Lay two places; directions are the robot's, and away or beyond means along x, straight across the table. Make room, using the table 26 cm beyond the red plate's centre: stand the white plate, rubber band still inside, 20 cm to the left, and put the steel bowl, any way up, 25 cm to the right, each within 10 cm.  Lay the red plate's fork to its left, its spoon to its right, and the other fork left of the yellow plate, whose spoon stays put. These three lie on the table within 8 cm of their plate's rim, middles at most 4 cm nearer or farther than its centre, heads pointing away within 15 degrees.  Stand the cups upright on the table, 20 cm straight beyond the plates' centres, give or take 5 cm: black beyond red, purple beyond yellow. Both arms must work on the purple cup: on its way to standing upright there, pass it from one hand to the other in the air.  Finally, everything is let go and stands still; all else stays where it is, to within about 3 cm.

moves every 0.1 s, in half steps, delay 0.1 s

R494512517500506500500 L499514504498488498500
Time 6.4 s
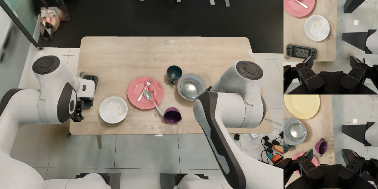C568 R573687309499600497495497400085e570600193 L443687310502600497504497400085e446600194

R487524534502510498500 L498528508497476495500
R470556578502524498488 L497564516492448488489
R455588611500536498488 L497598524487426483489
R443616639498544498480 L496626530482412478482
R438630655496546497491 L493640533478404477492
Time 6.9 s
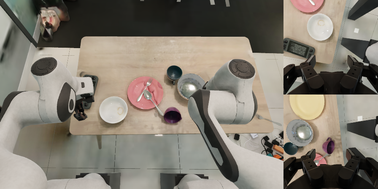C568 R568694321501600504481505402073e569597205 L443695312509600496534493406074e447598201

R438634665494548499483 L493644535478400477484
R439632669496548501491 L493642535478398477491
R443628670496550499483 L495638536478398477484
R449626671498548498491 L493636533478398477492
R449626671501548496485 L493636533478398477486
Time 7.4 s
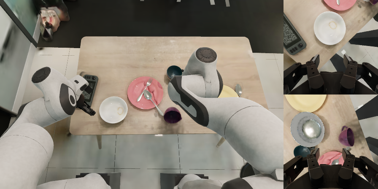C568 R556715349503600505452506412047e567595243 L442719319527596497581475447050e445593224

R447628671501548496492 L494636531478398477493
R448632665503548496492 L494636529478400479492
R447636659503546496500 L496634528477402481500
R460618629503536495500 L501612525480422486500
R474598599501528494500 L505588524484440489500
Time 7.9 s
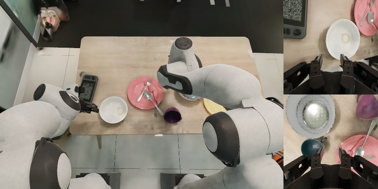C568 R547736376505600506428508431039e566606274 L441742323540591509591459508042e442594247

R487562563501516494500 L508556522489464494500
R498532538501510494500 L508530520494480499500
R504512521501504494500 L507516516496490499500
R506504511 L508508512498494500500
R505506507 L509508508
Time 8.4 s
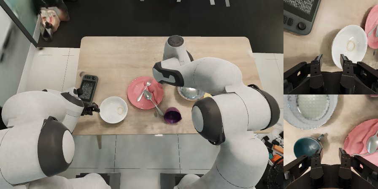C568 R545743383506600507424509435039e564615285 L441748325541590511588457522042e441597256

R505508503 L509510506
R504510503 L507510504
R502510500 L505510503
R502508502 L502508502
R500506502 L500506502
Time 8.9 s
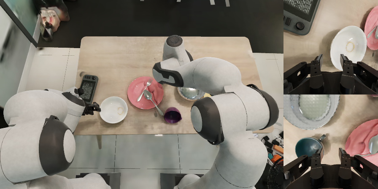C568 R545744383508599506424511436039e564615285 L443749326541590511587457523042e441598258

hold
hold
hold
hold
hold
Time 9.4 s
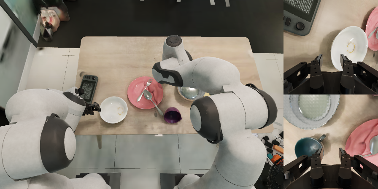C568 R545744384509599506424511436039e563616286 L442749326541590510587457524042e441598259

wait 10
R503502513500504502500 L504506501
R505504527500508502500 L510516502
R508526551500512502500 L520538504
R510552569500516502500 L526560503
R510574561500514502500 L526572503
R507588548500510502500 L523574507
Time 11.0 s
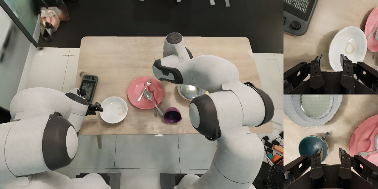C568 R547747390509599506420511441039e563619289 L446753326542590513587456524042e442599262

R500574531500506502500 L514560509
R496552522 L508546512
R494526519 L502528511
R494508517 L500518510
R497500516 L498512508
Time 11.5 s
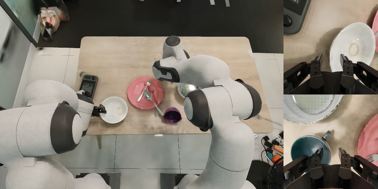C568 R548757392510599504419510442039e563627295 L448760326542590511587457524042e442603269

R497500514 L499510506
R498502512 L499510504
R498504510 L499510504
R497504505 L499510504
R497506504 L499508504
